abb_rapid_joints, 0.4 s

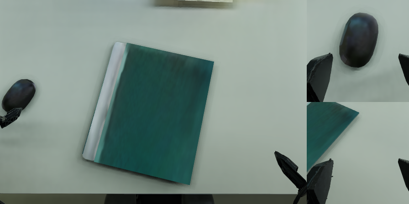R joints 21 -39 -69 -47 28 74 74, 165 -274 182, 72 36 -60, 39 -92 -9, 80. L joints -11 66 21 21 -10 43 -62, 269 389 69, 57 -18 -80, -27 -96 2, 80. Camera 144 10 702, 21 0 -98, 1 -100 0
T_ROB_R: MoveAbsJ [21.3,-38.6,-69.1,-47.1,27.6,74.3,73.6], vmax, fine, tool0;
T_ROB_R: g_MoveTo 79.8;
T_ROB_L: MoveAbsJ [-11.4,65.7,21.2,21.0,-9.5,43.5,-61.5], vmax, fine, tool0;
T_ROB_L: g_MoveTo 79.8;

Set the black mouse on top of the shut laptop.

T_ROB_L: MoveAbsJ [-11.9,66.5,20.8,24.3,-9.0,41.6,-62.3], vmax, fine, tool0;
